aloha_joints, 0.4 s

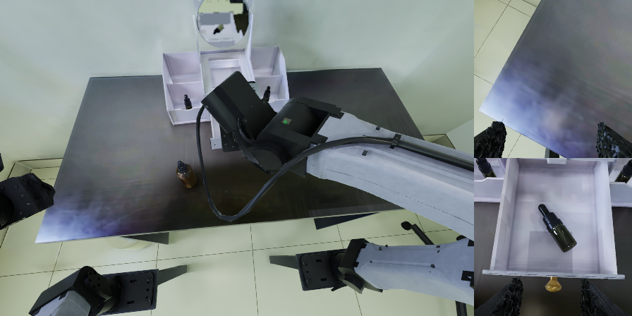R joints 47 89 70 -37 27 34, 322 -47 183, 67 5 -74, 7 -100 0, 43. L joints 28 48 48 -59 1 1, 190 380 173, 46 23 -86, 45 -89 0, 64. Camera 55 1 568, 44 -8 -90, -9 -99 4
[0.494, 0.843, 0.837, -1.023, 0.014, 0.014, 0.68, 0.816, 1.553, 1.225, -0.650, 0.464, 0.593, 0.46]

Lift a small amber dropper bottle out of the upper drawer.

[0.494, 0.843, 0.837, -1.023, 0.014, 0.014, 0.68, 0.745, 1.593, 1.319, -0.776, 0.313, 0.442, 0.47]
